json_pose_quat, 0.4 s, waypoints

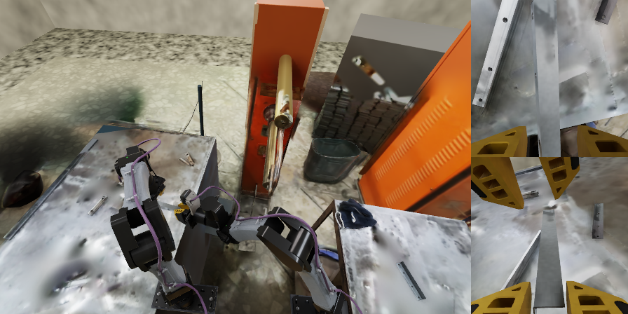R 266 303 101, 29 93 -23, 93 -32 -16, 19. L 288 391 132, 11 3 -99, 95 -28 10, 27. Camera -94 67 852, 65 4 -76, 9 -100 2
{"right": {"position": [0.266, 0.303, 0.101], "rotation": [0.409, -0.666, -0.413, -0.468], "gripper": 0.019}, "left": {"position": [0.288, 0.391, 0.132], "rotation": [0.022, 0.799, 0.599, 0.055], "gripper": 0.027}}

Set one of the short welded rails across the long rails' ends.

{"right": {"position": [0.266, 0.304, 0.102], "rotation": [0.359, -0.619, -0.477, -0.511], "gripper": 0.000}, "left": {"position": [0.289, 0.408, 0.132], "rotation": [0.026, 0.799, 0.598, 0.050]}}
